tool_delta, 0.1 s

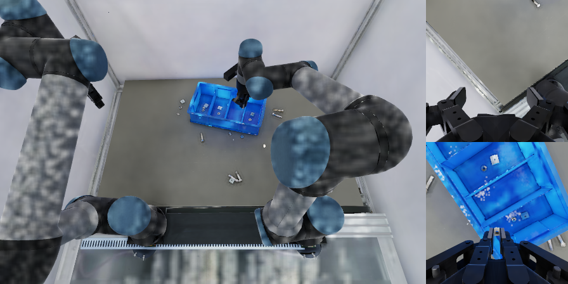R 102 802 625, 0 100 1, 72 0 69, 9. L -396 552 465, 2 100 1, 77 -1 -64, 85. Camera 967, -3 88 48, 100 4 0

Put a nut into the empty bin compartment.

R546517594501499476491 L500500500
